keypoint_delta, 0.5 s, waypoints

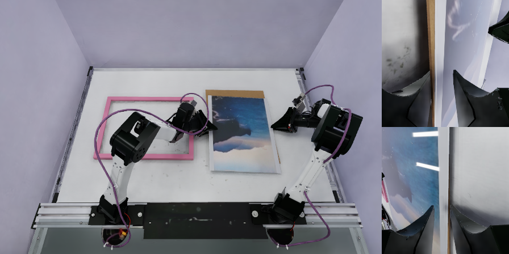R 390 913 544, -74 53 41, 59 81 2, 20. L 103 912 529, 76 49 43, 52 -85 4, 25. Camera 934, 0 86 51, 100 0 0

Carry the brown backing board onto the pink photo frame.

R485494498501503493475473491 L507496499495510494518476497
